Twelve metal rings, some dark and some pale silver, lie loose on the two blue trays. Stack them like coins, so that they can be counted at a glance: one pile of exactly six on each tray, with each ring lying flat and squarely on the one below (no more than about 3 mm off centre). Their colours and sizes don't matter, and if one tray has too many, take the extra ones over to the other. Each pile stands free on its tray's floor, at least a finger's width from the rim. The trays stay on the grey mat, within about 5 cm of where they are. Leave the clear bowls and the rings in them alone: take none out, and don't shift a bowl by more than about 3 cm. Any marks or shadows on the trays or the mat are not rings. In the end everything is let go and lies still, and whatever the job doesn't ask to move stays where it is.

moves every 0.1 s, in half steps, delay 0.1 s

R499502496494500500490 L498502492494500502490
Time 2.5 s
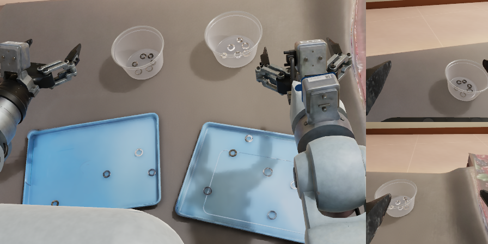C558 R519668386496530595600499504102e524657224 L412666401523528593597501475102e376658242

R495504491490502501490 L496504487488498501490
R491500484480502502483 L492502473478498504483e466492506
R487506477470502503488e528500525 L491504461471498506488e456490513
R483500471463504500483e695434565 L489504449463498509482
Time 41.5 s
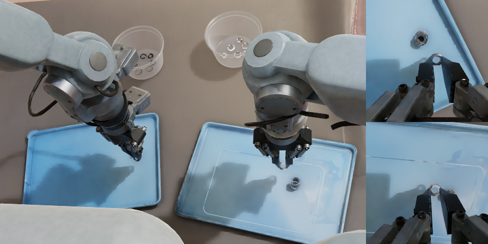C558 R511707341500600500599500487012e577596293 L440708358499600501593502463011e381565347

R517500458 L498498509499452496500
R510504470499496502500 L504498505499468498500
R502502487 L499500504500484500500e476528495
R499500496 Le477526494
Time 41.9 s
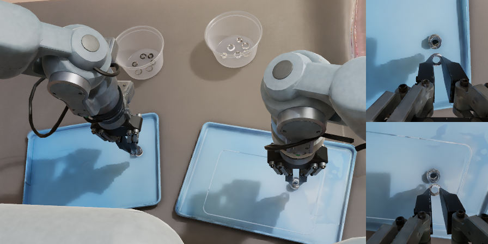C558 R515708335500600500599500489012e581594287 L439707359499600501599501488011e373571346

R496498499 L503500497
R496498499 L504498501
R496498501
R496498501
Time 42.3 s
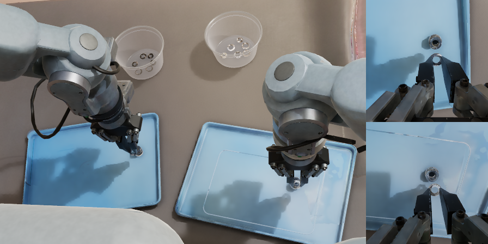C558 R514708335500600500599500489012e581594287 L439708359500600500599500489011e371574345

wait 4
R501504510 L500506508
R501510518 L501512518
R504514520 L501516516e484544494
R504516513 L499516513e474556491
R504514507 L502514501
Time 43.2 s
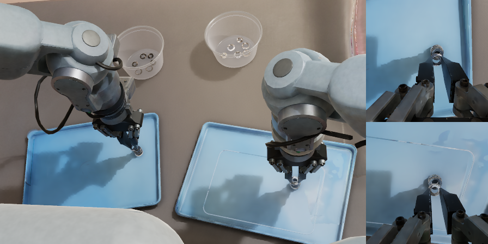C558 R514710338499600500599501490012e580595288 L439710362499600501599501488011e370578345

R503510503 L504508501
R502506499e498488513 L500504500e483532490
R502504499e498486513 Le478540488
R504502501 L503504495
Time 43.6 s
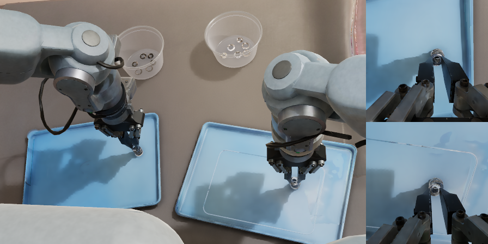C558 R514711338499600500599501490012e579594289 L439711363499600501599501489011e367584344

L503502497
Le490518493
Le490520493
hold
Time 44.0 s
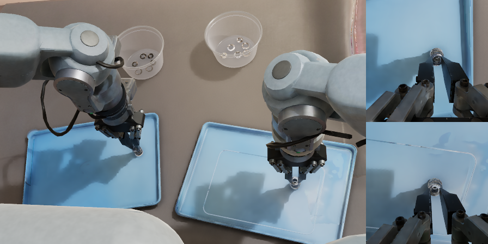C558 R514711338499600500599501489012e579594290 L439711362500600500599500489011e365587343

hold
hold
hold
hold
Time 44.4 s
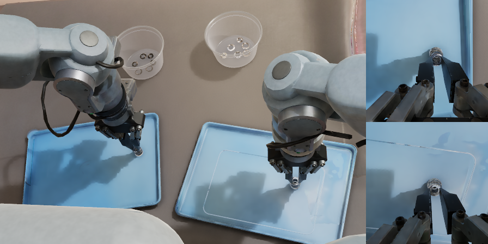C558 R514711338499600500599501489012e579594290 L439711362500600500599500489011e365588342

hold
hold
hold
R500500500500500500517 L500500500500500500518
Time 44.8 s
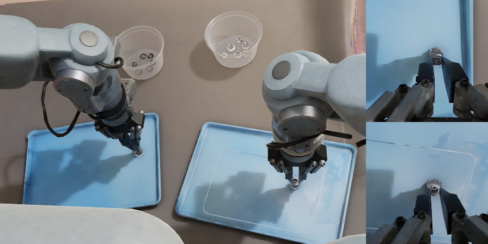C558 R514711338499600500599501489012e579594290 L439711362500600500599500489011e365588342

R500500500500500500517 L500500500500500500518
R500498500500500500512 L500500500500500500514
Le487528489
R500488500 L500488500e480528487
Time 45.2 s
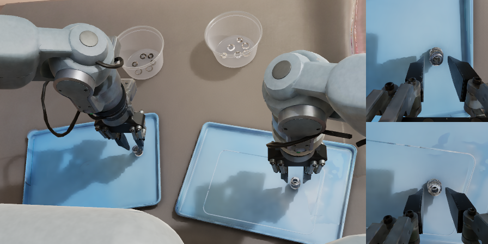C558 R514711338499600500599501489027e580593290 L439711363499600501599501488028e363588342

R500476500e503478503 L505476496
R521444494500500500516e519460478 L479444500500500500516
R544420487502500499516 L452420499502502499516
R552432485502500499527 L440428503502502499526e423488458
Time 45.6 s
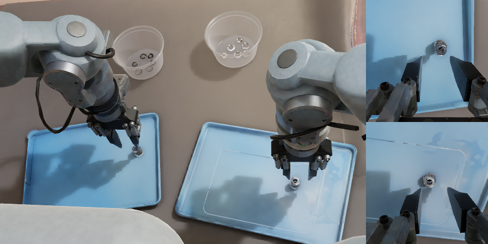C558 R519701336500600499599500489040e582588286 L434702362499600500599501489041e357588338

R546450485502500499519 L445450497502502499519e431504455
R528476490500500500512 L472478496501500498512
R508490498 L491492498
R496498499
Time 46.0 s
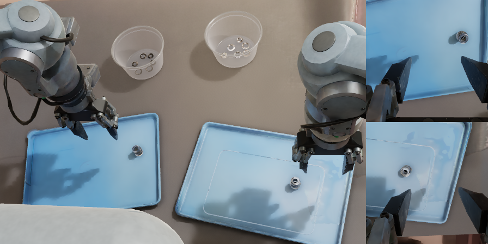C558 R525695334500600500599500489059e586584278 L427696361500600500599500489059e347587333

hold
hold
hold
hold
hold
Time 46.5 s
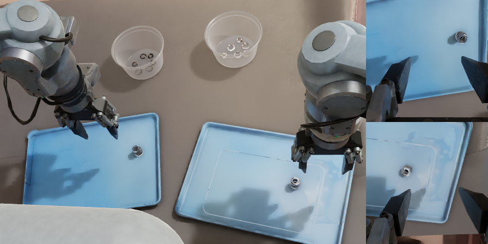C558 R525695335500600500599500489059e586584278 L427696361500600500599500489060e347587332

hold
hold
hold
hold
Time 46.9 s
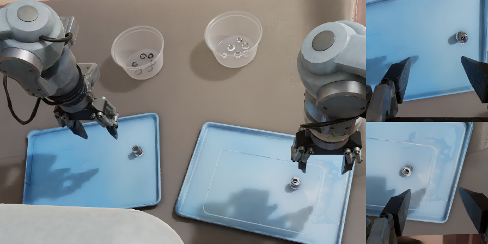C558 R525695335500600500599500489059e586584278 L427695361500600501599500488060e347587332

hold
hold
hold
hold
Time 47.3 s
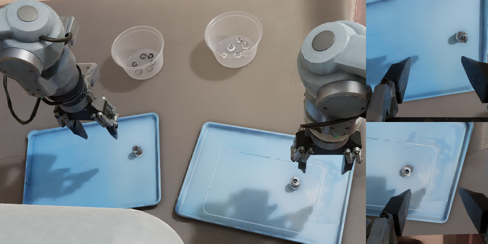C558 R525695335500600500599500489059e586584278 L427695361500600501599500488060e347587332

hold
hold
hold
hold
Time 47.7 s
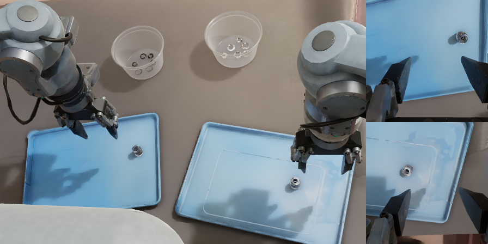C558 R525695335500600500599500489059e586584278 L427695361500600501599500488060e347587332

done
